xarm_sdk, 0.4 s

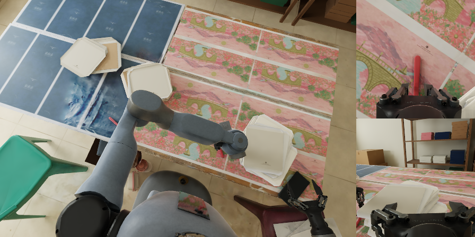R 297 -440 187, 88 39 -26, 40 -92 -1, 103. L 370 -118 23, 11 -3 -99, 52 -85 8, 31. Camera 163 57 994, 27 8 -96, 31 -95 1
right.set_servo_cartesian([296.7, -439.8, 187.2, -178.2, -75.0, 21.8])
right.set_gripper_position(850)
left.set_servo_cartesian([369.9, -118.3, 22.5, 175.2, -4.8, 31.5])
left.set_gripper_position(259)

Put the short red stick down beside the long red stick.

left.set_servo_cartesian([370.0, -118.3, 11.9, 175.2, -4.8, 31.4])
left.set_gripper_position(264)
